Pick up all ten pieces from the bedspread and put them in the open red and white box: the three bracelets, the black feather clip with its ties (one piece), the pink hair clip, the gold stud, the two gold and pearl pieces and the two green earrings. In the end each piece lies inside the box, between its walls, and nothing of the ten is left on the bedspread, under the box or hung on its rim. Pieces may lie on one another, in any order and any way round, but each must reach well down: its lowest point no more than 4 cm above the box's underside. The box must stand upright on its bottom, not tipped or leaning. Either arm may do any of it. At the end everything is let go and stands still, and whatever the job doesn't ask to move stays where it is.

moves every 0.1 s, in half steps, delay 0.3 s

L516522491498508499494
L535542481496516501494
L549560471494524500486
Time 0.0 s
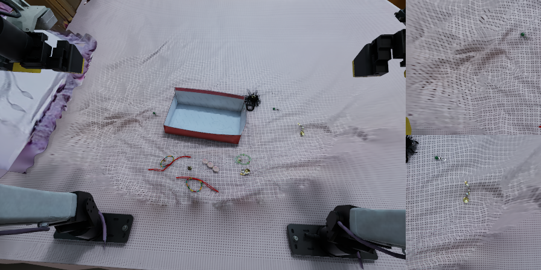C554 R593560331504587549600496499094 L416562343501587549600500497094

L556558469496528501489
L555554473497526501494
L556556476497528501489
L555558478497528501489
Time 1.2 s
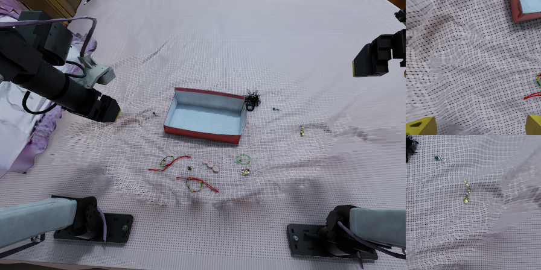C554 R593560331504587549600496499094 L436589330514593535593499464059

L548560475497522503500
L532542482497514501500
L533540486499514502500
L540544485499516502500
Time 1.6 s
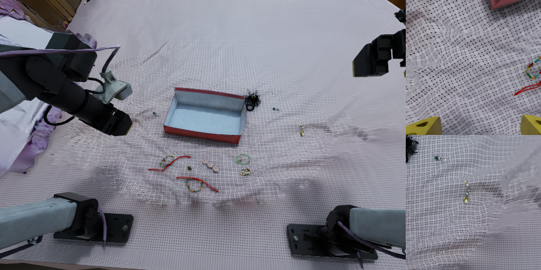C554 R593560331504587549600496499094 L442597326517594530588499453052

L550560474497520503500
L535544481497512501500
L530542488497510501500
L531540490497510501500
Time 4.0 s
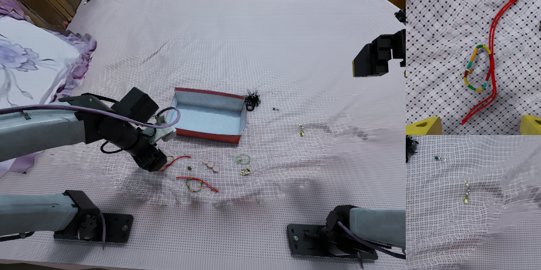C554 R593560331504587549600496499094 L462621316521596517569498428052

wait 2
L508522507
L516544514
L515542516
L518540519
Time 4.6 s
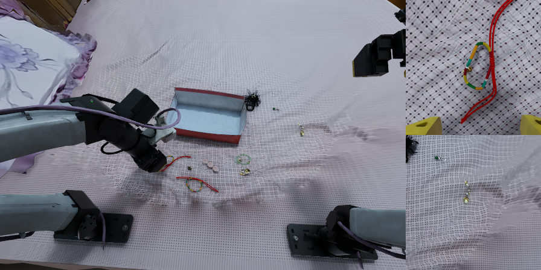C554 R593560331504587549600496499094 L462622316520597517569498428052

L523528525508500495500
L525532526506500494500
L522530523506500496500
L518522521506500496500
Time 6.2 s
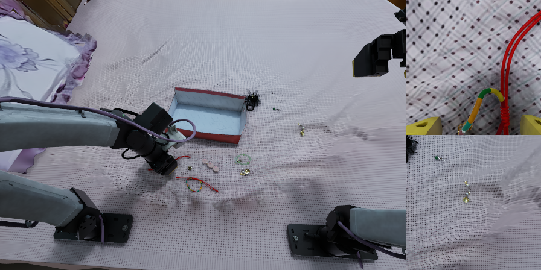C554 R593560331504587549600496499094 L466637320519597517569499428052

L502510501
L502512501
L502510501
L500510500
L500510500
L500510500
L500510500
L500506500498502499460
L500502500498502499460
L498498495497502501466
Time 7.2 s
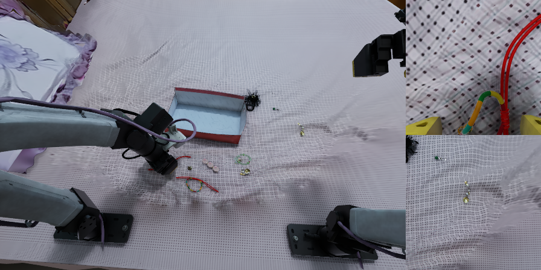C554 R593560331504587549600496499094 L466637320520597517569499428052

L496496494497502501487
L496498494
L495498496
L495496496
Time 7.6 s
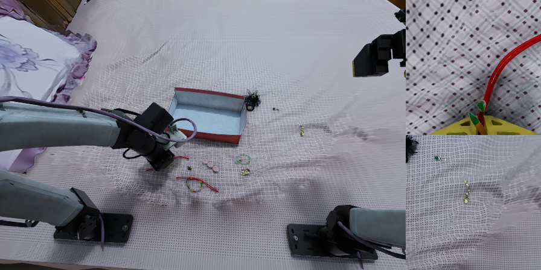C554 R593560331504587549600496499094 L467637321521596518569498428004

L495496496
L495496496
L497496497
L497496497
L497496497
L497496497
hold
L501496503
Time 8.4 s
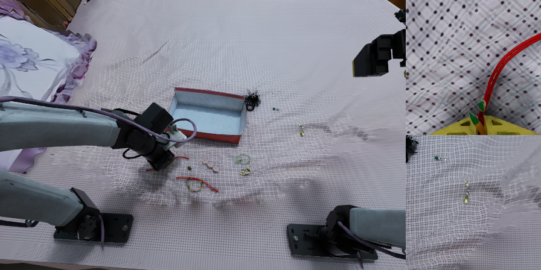C554 R593560331504587549600496499094 L467637321520596517569498428004

L502496505
L504496506
L504496506
L507476511503506499497
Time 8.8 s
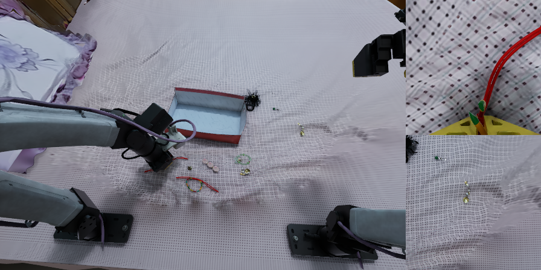C554 R593560331504587549600496499094 L466637320519597516569498427004

L511456517503512499497
L517418530503524497497
L521392535503532497497
L525380537499538497497
L523382532496542501497
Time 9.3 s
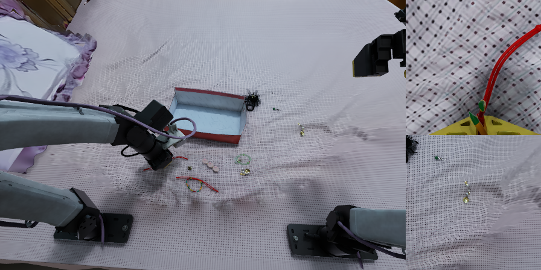C554 R593560331504587549600496499094 L467633321519597515566499425004

L524394534493544502497
L527410537488546504497
L535430551487546506497
L543442563487546506497
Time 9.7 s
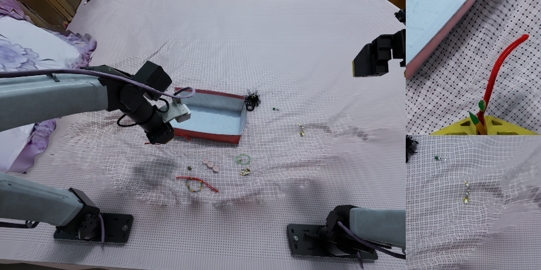C554 R593560331504587549600496499094 L471611331524595518553502416004

L544476565488544504497
L542504560489540502497
L537522552487536502497
L537540552489532500497
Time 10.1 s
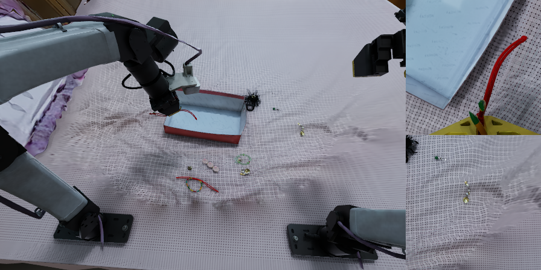C554 R593560331504587549600496499094 L478597344525596513535503406004

L538550552492532499497
L538560552492530497497
L536572547495530496497
L532580541496530494497
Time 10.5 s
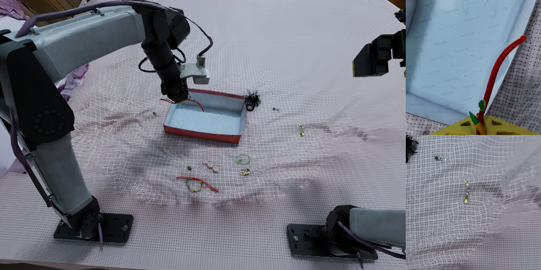C554 R593560331504587549600496499094 L483598355524597506519501402004

L529584538496530494497
L529584536498524493497
L527580531501516492497
L524570522501510492497
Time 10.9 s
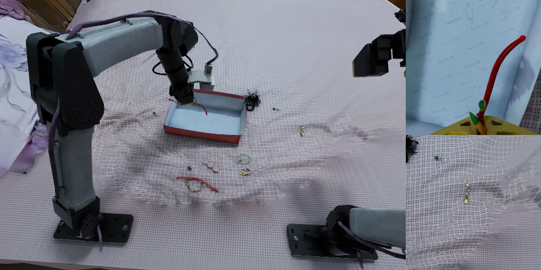C554 R593560331504587549600496499094 L486609361523597499505498400004

L519566513499506491497
L516562510496504492497
L511560504496502494497
L510554502496500494497
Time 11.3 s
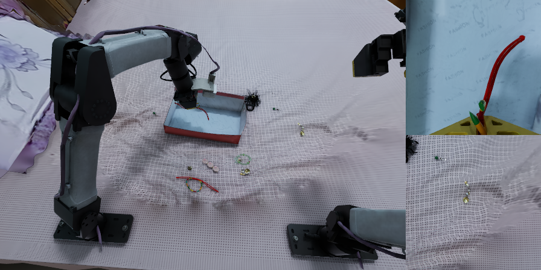C554 R593560331504587549600496499094 L489618365523597499497499400004

L509552499495500496497
L509548499495500496497
L509546499495500496497
L508550496493500495497
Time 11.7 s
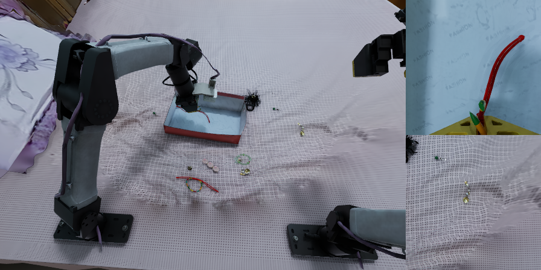C554 R593560331504587549600496499094 L489623366524597499496500400004

L506552496493500495497
L506546496493500495497
L506538496493500495497
L506532496493500495497
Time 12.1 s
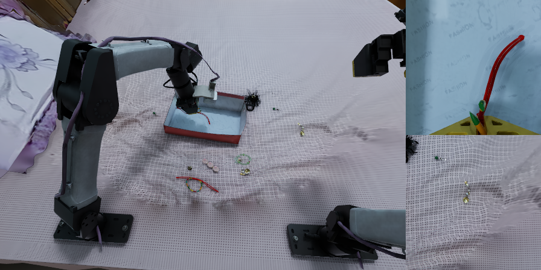C554 R593560331504587549600496499094 L489625366524597500496501400004

L506532496493500495497
L505532493492500497497
L505532493492500497497
L504528495492500497497
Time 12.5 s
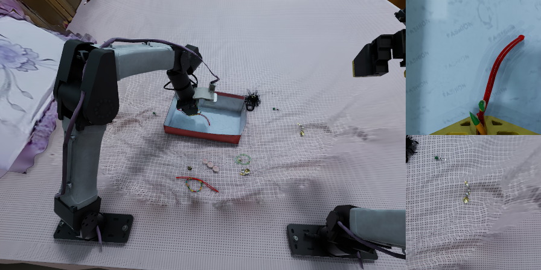C554 R593560331504587549600496499094 L489627366525597500496501400004

L503518497
L503506499
hold
L501496498
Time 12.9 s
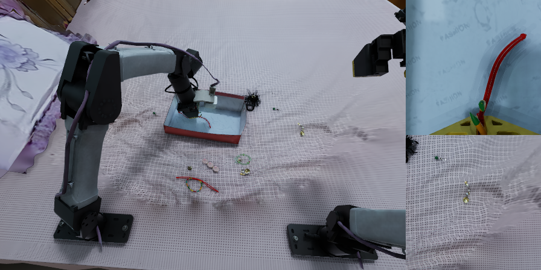C554 R593560331504587549600496499094 L490630366525597497496498400004

L500496500
L500496500
L500496500
L500496500
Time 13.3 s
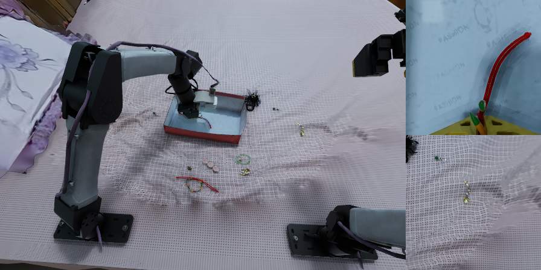C554 R593560331504587549600496499094 L490631366526596497496498400004

L500496500
L500496500
hold
L500496500500500500540
L500496500500500500540
L499464497501502504530
L499434497502504507500
L500392487503506510500
L496366475503508514500
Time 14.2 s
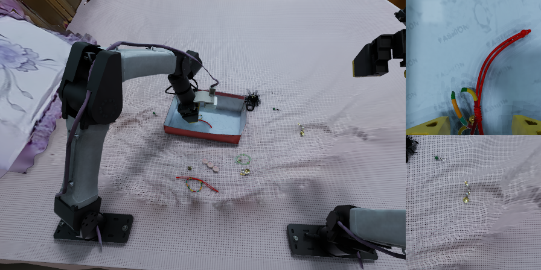C554 R593560331504587549600496499094 L490631365526596496496497400042

L492366435502510518500
L486370403501512520500
L480406384501510520500
L478440390502506518500
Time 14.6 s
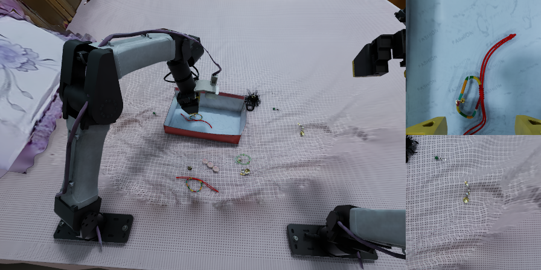C554 R593560331504587549600496499094 L491617366524597497494498400045

L476476396500502517500
L482494432501500515500
L488506440504500512492
L490512439507500511492
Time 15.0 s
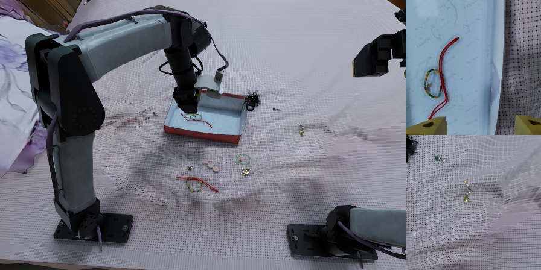C554 R593560331504587549600496499094 L491603349518598495487498401045

L489518424509500512495
L498506446511500506500
L502510454514500503492
L500520453514498503492
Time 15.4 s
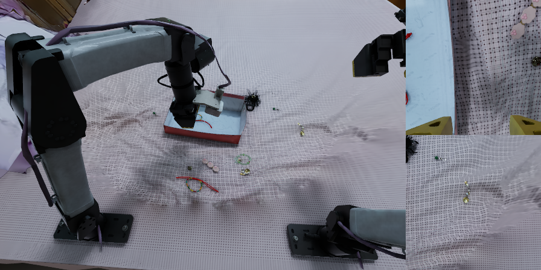C554 R593560331504587549600496499094 L488606336509599491484493401038

L496532441512500507495
L502520454511500504500
L506522460514498503493
L502524465515498501493
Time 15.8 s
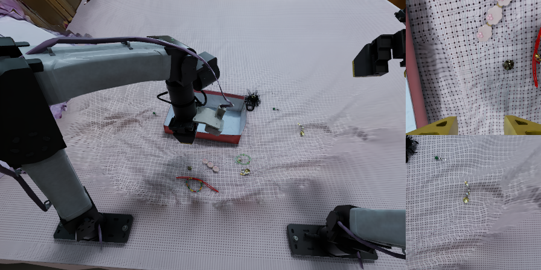C554 R593560331504587549600496499094 L487610325505600492482493402030

L499528461514498503500
L502524465512498502500
L507514481513498500500
L504510489511496500500
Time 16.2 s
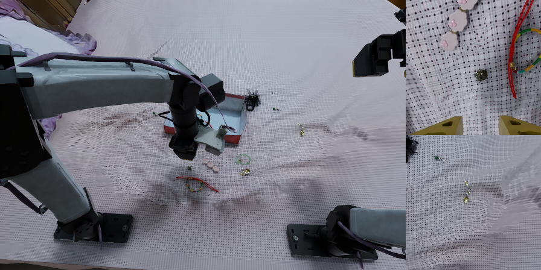C554 R593560331504587549600496499094 L487616315501600493480494402024

L503508492511496498500
L501506492511498500500
L499506491509498499500
L502504494509498499500
